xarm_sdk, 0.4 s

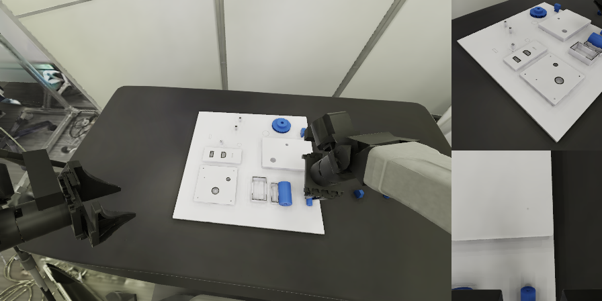R 373 -172 21, 26 -2 -97, -8 -100 0, 11. L 296 262 119, 60 -61 -51, -70 -71 2, 74. Camera 191 13 515, 54 8 -84, 8 -100 -4
right.set_servo_cartesian([373.4, -172.4, 20.9, 179.8, -15.0, -4.5])
right.set_gripper_position(129)
left.set_servo_cartesian([296.5, 261.9, 119.4, 177.8, -59.0, -42.7])
left.set_gripper_position(850)

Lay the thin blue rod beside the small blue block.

right.set_servo_cartesian([379.8, -171.3, 49.3, 181.2, -19.1, -4.8])
right.set_gripper_position(0)
left.set_servo_cartesian([296.7, 261.7, 119.6, 177.8, -59.1, -42.6])
